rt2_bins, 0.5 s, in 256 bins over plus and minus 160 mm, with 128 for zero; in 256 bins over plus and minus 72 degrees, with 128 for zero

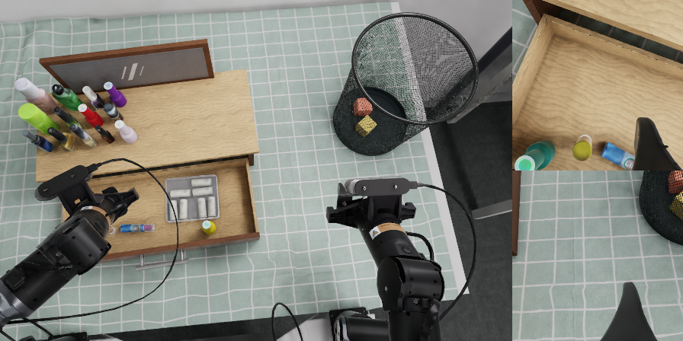R 254 -304 216, 71 -2 -71, -3 -100 0, 54. L 284 165 167, 46 19 -87, 39 -92 1, 29. Camera 124 -103 842, 28 -3 -96, -9 -100 1

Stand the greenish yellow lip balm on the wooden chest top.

0 128 128 128 128 128 128 115 104 148 88 128 127 135 179
